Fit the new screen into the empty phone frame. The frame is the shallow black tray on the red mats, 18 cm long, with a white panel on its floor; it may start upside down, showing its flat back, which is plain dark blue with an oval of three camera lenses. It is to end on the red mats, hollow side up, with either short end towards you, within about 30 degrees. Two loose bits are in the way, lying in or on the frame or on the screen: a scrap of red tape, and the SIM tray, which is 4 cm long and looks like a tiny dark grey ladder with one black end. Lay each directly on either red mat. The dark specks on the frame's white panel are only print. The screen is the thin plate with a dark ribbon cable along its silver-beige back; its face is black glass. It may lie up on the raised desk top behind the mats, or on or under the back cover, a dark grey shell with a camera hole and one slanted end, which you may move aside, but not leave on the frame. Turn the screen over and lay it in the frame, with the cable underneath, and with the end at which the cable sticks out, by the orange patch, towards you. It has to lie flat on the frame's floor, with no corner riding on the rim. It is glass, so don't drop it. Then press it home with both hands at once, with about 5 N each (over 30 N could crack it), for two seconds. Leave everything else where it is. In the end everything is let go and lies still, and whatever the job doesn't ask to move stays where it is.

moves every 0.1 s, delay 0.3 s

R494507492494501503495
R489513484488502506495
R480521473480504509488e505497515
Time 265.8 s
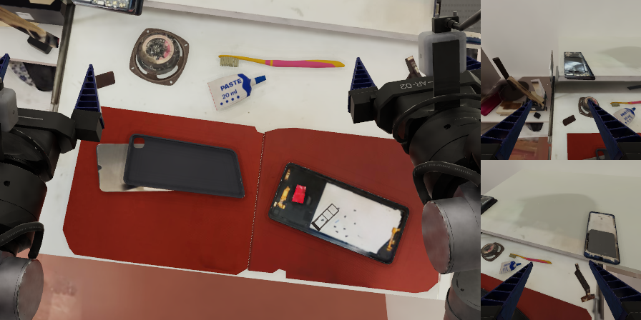C581 R546701316484558580598502518104e558697212 L439705315513529595599497487103e427695184

R474529465474506510490e505496519
R472533462472506505485
R470532462472507502490
R473533461472507496485e569457554
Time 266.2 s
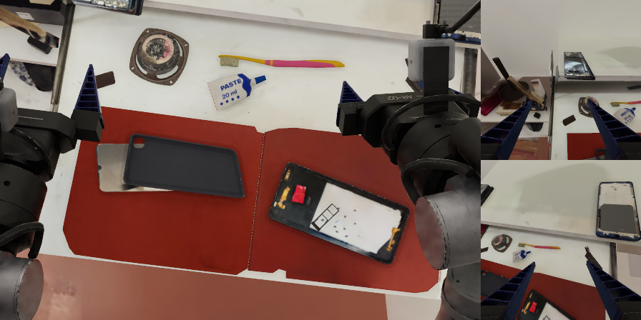C581 R540709307481573565598516510093e560696217 L439705315513529595599497487103e427695184

R475537457469508493490e541455560
R477538457469508489487e511460559
R481533465474506487491
R486521478484504490492
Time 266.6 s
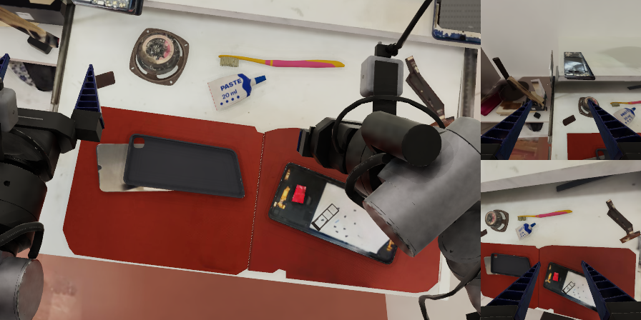C581 R526721291483593534597522490074e575687232 L439705315513529595599497487103e427695184

R490513486490503493500e485489519
R496507493495501497500
R499502499
hold
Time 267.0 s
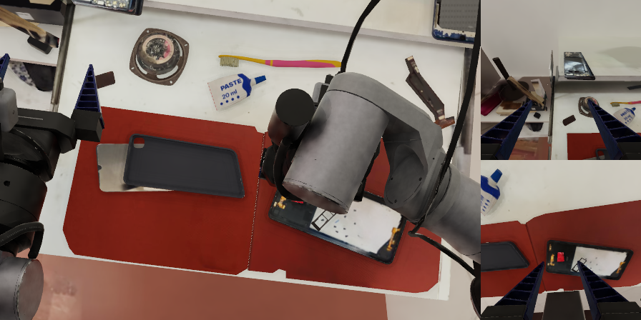C581 R518733278498600503597503477061e574677248 L439705315513529595599497487103e427695184

hold
hold
R501503500500500499483
R501505500500500499483
R500505500500500500491e506490506
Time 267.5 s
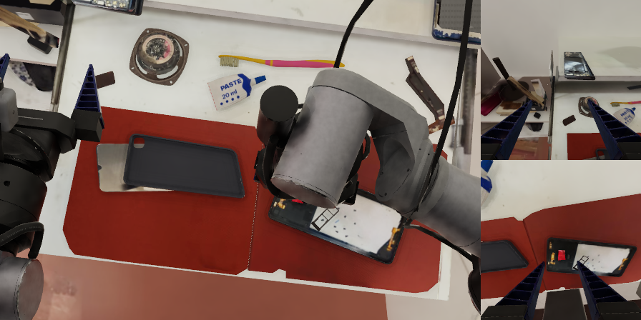C581 R518734277499600500597501476060e573675251 L439705315513529595599497487103e427695184

R499506499500501500485e509487508
R503506501500501499486
R501505499500500500492
R501505500
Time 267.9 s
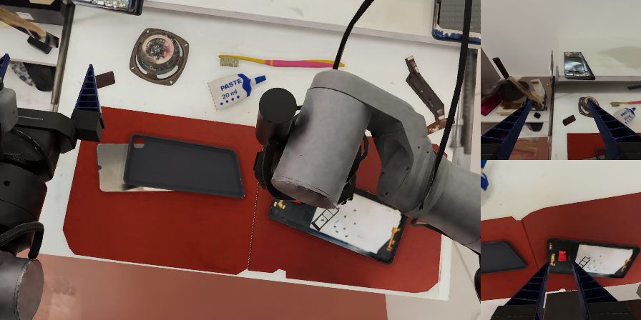C581 R518736277499600500597501476040e574674252 L439705315513529595599497487103e427695184

R501506499e506487508
R501506499e507483511
R502504502
R500504500
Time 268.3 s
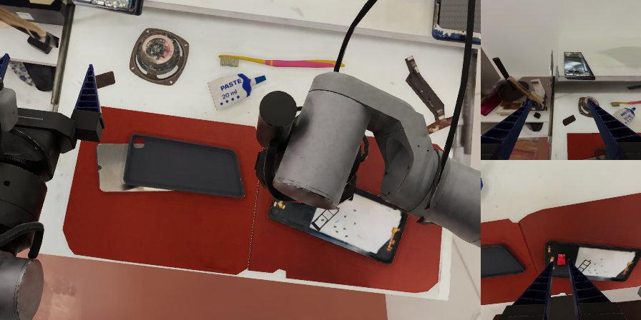C581 R518738277499600500597501475029e575672253 L439705315513529595599497487103e427695184

R500504499
R500504499e502490506
R500504499e502488507
R500500500
